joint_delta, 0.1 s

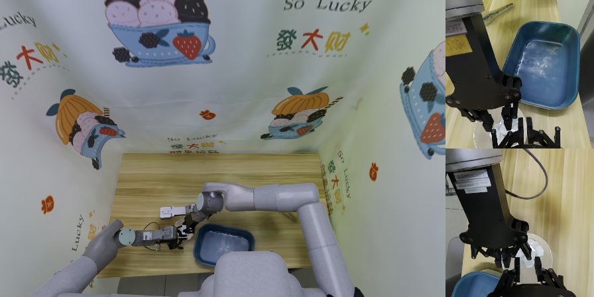R joints 87 -6 -106 -78 81 44 15, 300 222 109, -11 47 -88, 99 7 -9, 23. L joints 19 103 25 -112 -44 -20 -37, 260 231 99, 9 -76 -65, -100 -6 -7, 5. Camera 35 55 1272, 47 0 -88, -5 -100 -2

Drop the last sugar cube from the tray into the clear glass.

R500500500500500500500499 L500500500500500500500495
